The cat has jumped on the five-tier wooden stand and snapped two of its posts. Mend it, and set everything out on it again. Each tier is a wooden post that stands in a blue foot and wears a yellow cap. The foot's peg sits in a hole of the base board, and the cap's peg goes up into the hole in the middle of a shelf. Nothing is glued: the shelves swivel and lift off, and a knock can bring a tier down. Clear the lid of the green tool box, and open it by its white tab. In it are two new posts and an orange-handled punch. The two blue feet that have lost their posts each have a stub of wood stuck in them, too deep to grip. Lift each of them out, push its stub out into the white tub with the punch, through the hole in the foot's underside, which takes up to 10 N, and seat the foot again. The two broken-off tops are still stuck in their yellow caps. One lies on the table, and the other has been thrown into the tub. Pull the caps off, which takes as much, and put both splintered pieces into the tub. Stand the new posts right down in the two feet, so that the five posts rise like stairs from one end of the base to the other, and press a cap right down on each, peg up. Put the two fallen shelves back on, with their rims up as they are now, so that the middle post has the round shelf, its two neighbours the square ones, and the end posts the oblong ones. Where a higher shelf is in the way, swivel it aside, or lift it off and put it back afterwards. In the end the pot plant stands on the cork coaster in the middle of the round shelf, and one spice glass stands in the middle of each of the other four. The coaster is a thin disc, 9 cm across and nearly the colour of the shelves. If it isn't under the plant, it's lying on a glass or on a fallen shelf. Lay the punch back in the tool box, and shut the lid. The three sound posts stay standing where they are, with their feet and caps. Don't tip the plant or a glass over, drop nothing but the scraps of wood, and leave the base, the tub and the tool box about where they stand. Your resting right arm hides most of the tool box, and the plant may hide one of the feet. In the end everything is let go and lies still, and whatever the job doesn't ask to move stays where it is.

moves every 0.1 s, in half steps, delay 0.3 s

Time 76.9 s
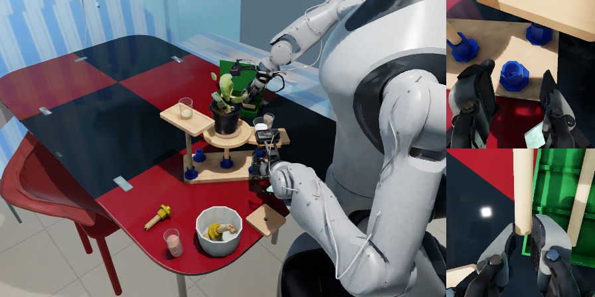C539 R523696559447584501516509598015e617591567 L533694472476542588597507523044e572650343

R531450401500464549490e499476497 L510410508526516509491
R531450399501460547490 L509410510526514509492
R530448402501462547490 L509410510527514507500e501498498
R528446402500462549490 L509412510527514507500e499502502
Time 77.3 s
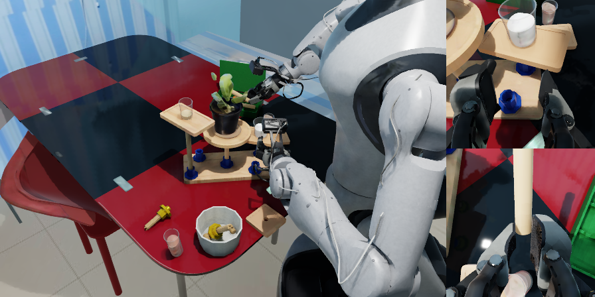C539 R525683539420558485486506599015e625586564 L537677474486523596599509512039e571647339

R527448404500460549490 L507412509527512507500
R526454403500460549490 L509422510523510506500
R524456402500458549490 L507430509521510507500
R522464400501458547490 L508448507515508505500
